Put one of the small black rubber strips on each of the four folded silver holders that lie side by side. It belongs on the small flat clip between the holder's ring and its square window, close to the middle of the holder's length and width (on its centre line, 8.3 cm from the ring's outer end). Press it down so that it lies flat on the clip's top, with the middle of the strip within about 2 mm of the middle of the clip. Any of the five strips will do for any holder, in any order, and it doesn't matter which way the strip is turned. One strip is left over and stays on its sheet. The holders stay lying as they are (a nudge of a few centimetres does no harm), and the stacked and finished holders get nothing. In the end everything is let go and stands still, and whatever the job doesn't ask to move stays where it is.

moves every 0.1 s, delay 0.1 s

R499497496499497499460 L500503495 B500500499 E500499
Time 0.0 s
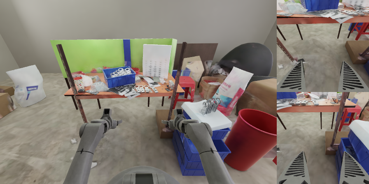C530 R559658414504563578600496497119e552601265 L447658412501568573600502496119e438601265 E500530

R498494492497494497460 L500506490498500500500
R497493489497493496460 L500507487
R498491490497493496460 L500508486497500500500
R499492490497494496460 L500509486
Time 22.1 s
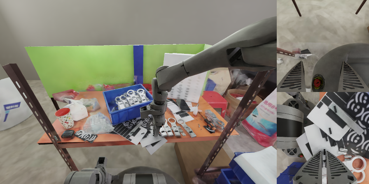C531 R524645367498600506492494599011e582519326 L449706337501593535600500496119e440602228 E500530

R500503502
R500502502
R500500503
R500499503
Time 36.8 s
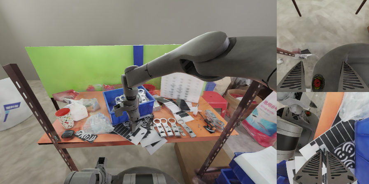C531 R489642372497600505465494594011e552525327 L449706338501593536600500496119e440602228 E500530

R501505502
R501505502
R501506502
R501504502
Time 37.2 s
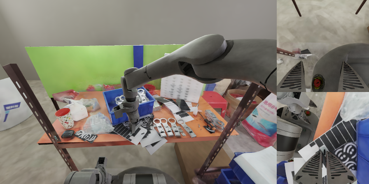C531 R489645372497600505465494594011e552527327 L449706338501593536600500496119e440602228 E500530

R501503502
R501503503
R501503503
R500501502
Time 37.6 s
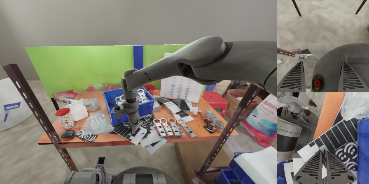C531 R489646372497600506466494594011e551528327 L449706338501593536600500496119e440602228 E500530

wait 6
R500501500
R499502500
R499502500
R500502500
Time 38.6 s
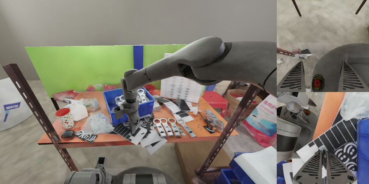C531 R489646373497600506465493593011e551528327 L449706338501593536600500496119e440602228 E500530

R501502500
R501502500
R501502500500500500488
R501502500500500500488
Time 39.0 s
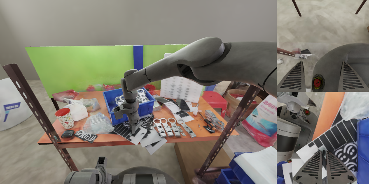C531 R489646373497600506465493593002e551528327 L449706338501593536600500496119e440602228 E500530

hold
hold
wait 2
R501496500
R500490500
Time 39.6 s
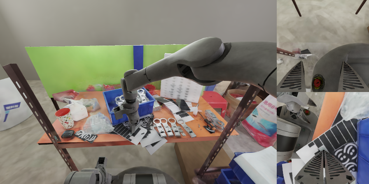C531 R489646373497600506465493593000e551528327 L449706338501593536600500496119e440602228 E500530

R501483501
R501479500
R500485500
R500493500
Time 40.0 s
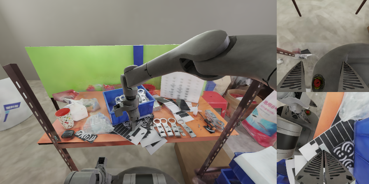C531 R489641373497600507464493593000e552524327 L449706338501593536600500496119e440602228 E500530

R500498499e501504500
R499498498e501505500
R500500498
R500500498
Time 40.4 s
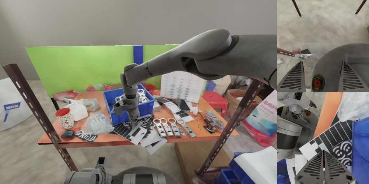C531 R489639373497600507464492593000e553524327 L449706338501593536600500496119e440602228 E500530

hold
hold
hold
hold
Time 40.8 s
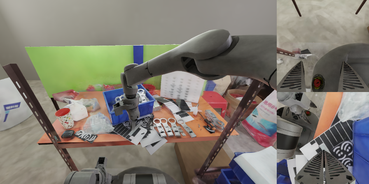C531 R489639373497600506465493593000e553524327 L449706338501593536600500496119e440602228 E500530

hold
hold
R500505500
R500510500
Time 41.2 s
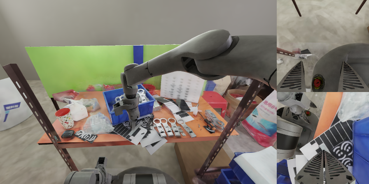C531 R489640373497600506465493593000e553525327 L449706338501593536600500496119e440602228 E500530

R499511501
R499509501
R500508501
R500506501
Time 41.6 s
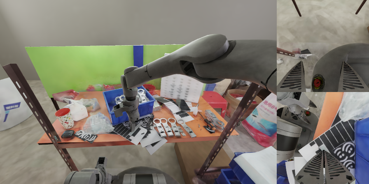C531 R489643373497600506466493594000e552527327 L449706338501593536600500496119e440602228 E500530

R500506501
R500506501
R501507501
R501506501
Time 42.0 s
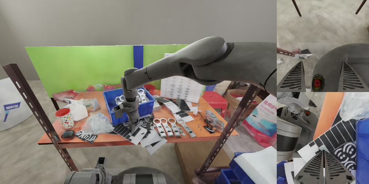C531 R489644372497600506466493594000e552528327 L449706338501593536600500496119e440602228 E500530

R500504501
R500502501
R500502501
R500502501
R501502501
hold
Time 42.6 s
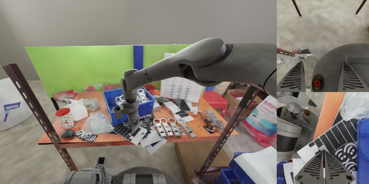C531 R489646372497600506465493594000e552529327 L449706338501593536600500496119e440602228 E500530

hold
R500499501
R500498501
R500497500500500500514
R500497500500500500512
R500494500500500500509
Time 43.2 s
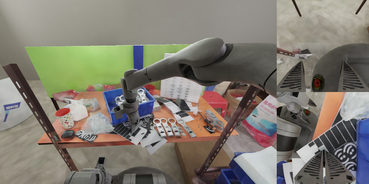C531 R489645373497600506465493593011e552528327 L449706338501593536600500496119e440602228 E500530

R500490501
R501488500
R501488500
R500492500
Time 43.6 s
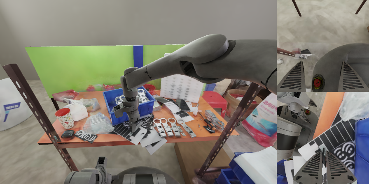C531 R489643373497600507464493593011e552527327 L449706338501593536600500496119e440602228 E500530

R499495500
R499497499
R499497499
R499498498
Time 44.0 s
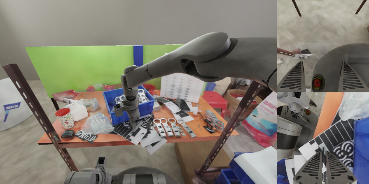C531 R490641373497600507464493593011e553526327 L449706338501593536600500496119e440602228 E500530

hold
hold
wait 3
R499504501
R498507501
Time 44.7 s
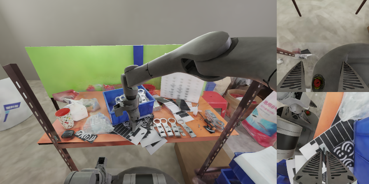C531 R489641373497600507465493593011e553526327 L449706338501593536600500496119e440602228 E500530

R498509499499500500500
R499507499
R500507500
R500507500
